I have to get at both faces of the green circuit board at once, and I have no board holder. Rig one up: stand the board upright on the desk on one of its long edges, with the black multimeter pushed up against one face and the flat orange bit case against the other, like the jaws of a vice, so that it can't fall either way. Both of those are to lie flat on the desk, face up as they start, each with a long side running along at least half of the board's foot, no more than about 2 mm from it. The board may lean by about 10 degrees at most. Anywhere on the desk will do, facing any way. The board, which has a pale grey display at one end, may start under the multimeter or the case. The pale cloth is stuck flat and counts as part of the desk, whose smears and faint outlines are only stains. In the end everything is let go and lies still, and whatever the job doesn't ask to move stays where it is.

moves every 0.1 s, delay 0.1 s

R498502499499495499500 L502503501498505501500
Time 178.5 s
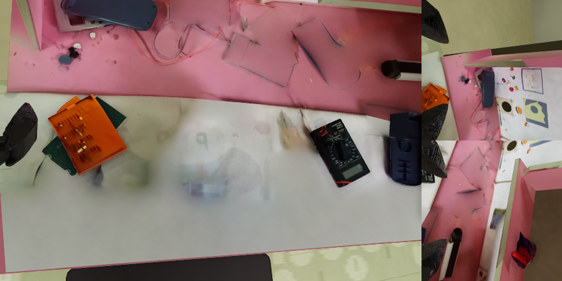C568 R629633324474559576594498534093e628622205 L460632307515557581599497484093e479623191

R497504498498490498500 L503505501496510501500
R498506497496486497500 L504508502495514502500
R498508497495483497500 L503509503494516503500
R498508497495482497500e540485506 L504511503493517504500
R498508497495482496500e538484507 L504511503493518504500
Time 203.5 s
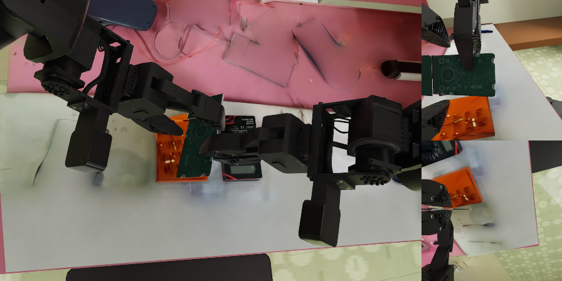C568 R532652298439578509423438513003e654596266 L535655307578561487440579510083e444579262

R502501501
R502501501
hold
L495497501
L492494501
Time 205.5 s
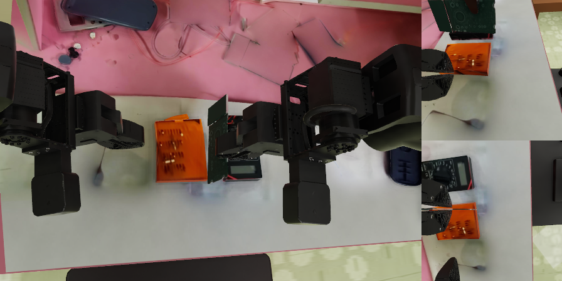C568 R541657299477597501403477498003e639594280 L510667304557582507419558491000e429575243

R506504500500496491498
R505503501500497491498
R504502500500497492498
R503502500500497492498e488489513
R504503500500497492498e487486514
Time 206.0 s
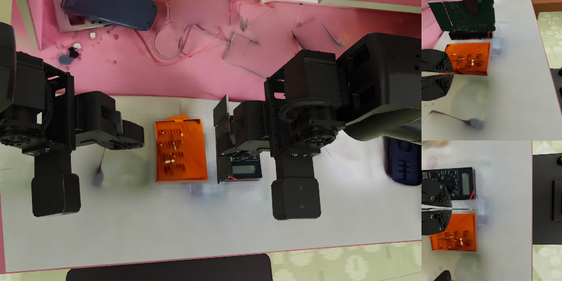C568 R544659299492600500401492492003e633592284 L510667304557582507419558491000e429574243

R505503502500497492498
R503502501500498496498
hold
hold
hold
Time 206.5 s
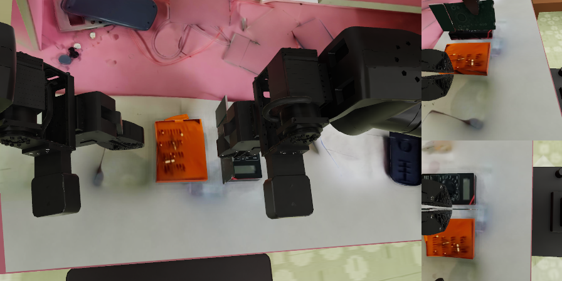C568 R545660300500600500401500489003e629589288 L510667303557582507419558491000e429575243

hold
R500505499 L503505502
R500510498 L506510503
R501514498 L509514503
R501514498e499495504 L508514501
R501511498e498492505 L506511501
R503508500 L505509501
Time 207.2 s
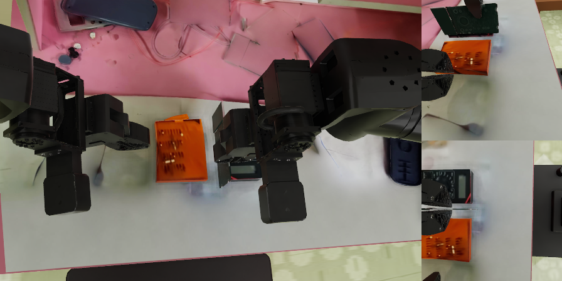C568 R545665299499600500401499489003e629589288 L512671305557582507419558491000e431577246

R502507501 L504508501
R502506501 L504507500
R501505500 L503507500
R501504499e498495503 L502505500
R501505500e498494504 L502505500
